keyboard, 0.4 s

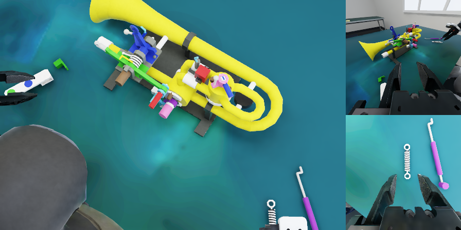R 202 899 79, -1 86 52, 100 2 -1, 43. L -270 769 354, 93 31 22, 24 -2 -97, 32. Camera 949, 0 93 36, 100 0 0

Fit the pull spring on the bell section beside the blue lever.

L> x1
